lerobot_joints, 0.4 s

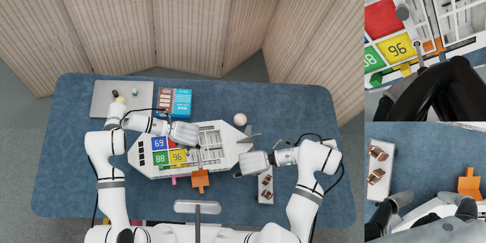R joints 71 -67 -45 -65 -123 98 11, 261 -199 199, -18 6 -98, -15 98 9, 35, tips 2 96 125, -7 128 147, -14 80 85, -30 80 74, -46 82 67. L joints -90 -78 35 -57 107 87 -29, 353 27 237, -28 -13 -95, -15 -97 18, 18, tips 7 98 118, 27 115 142, 22 86 74, 40 82 70, 57 84 61. Camera -16 50 1337, 40 0 -92, 3 -100 1
{"right_j1.pos": 70.8, "right_j2.pos": -67.3, "right_j3.pos": -45.0, "right_j4.pos": -65.0, "right_j5.pos": -122.7, "right_j6.pos": 98.2, "right_j7.pos": 10.5, "right_grip.pos": 36, "right_thumb_x.pos": 2.5, "right_thumb_y.pos": 95.7, "right_thumb_z.pos": 125.0, "right_index_x.pos": -7.5, "right_index_y.pos": 127.7, "right_index_z.pos": 146.6, "right_middle_x.pos": -13.5, "right_middle_y.pos": 80.4, "right_middle_z.pos": 85.3, "right_ring_x.pos": -29.9, "right_ring_y.pos": 80.4, "right_ring_z.pos": 74.1, "right_little_x.pos": -46.5, "right_little_y.pos": 82.0, "right_little_z.pos": 66.7, "left_j1.pos": -90.1, "left_j2.pos": -78.5, "left_j3.pos": 35.5, "left_j4.pos": -56.6, "left_j5.pos": 107.2, "left_j6.pos": 87.3, "left_j7.pos": -28.8, "left_grip.pos": 18, "left_thumb_x.pos": 7.1, "left_thumb_y.pos": 98.4, "left_thumb_z.pos": 118.5, "left_index_x.pos": 27.3, "left_index_y.pos": 115.1, "left_index_z.pos": 142.4, "left_middle_x.pos": 21.6, "left_middle_y.pos": 86.2, "left_middle_z.pos": 73.6, "left_ring_x.pos": 40.3, "left_ring_y.pos": 81.8, "left_ring_z.pos": 69.6, "left_little_x.pos": 56.8, "left_little_y.pos": 83.6, "left_little_z.pos": 61.4}

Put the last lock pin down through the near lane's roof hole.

{"right_j1.pos": 70.8, "right_j2.pos": -67.3, "right_j3.pos": -45.0, "right_j4.pos": -65.0, "right_j5.pos": -122.7, "right_j6.pos": 98.2, "right_j7.pos": 10.5, "right_grip.pos": 41, "right_thumb_x.pos": 2.5, "right_thumb_y.pos": 96.2, "right_thumb_z.pos": 124.3, "right_index_x.pos": -7.5, "right_index_y.pos": 127.6, "right_index_z.pos": 146.6, "right_middle_x.pos": -13.5, "right_middle_y.pos": 80.4, "right_middle_z.pos": 85.3, "right_ring_x.pos": -29.9, "right_ring_y.pos": 80.4, "right_ring_z.pos": 74.1, "right_little_x.pos": -46.5, "right_little_y.pos": 82.0, "right_little_z.pos": 66.7, "left_j1.pos": -89.0, "left_j2.pos": -80.2, "left_j3.pos": 35.3, "left_j4.pos": -55.2, "left_j5.pos": 107.0, "left_j6.pos": 86.9, "left_j7.pos": -28.1, "left_grip.pos": 0, "left_thumb_x.pos": 7.1, "left_thumb_y.pos": 98.4, "left_thumb_z.pos": 118.6, "left_index_x.pos": 27.3, "left_index_y.pos": 115.1, "left_index_z.pos": 142.4, "left_middle_x.pos": 21.6, "left_middle_y.pos": 86.2, "left_middle_z.pos": 73.6, "left_ring_x.pos": 40.4, "left_ring_y.pos": 81.7, "left_ring_z.pos": 69.7, "left_little_x.pos": 56.8, "left_little_y.pos": 83.6, "left_little_z.pos": 61.5}
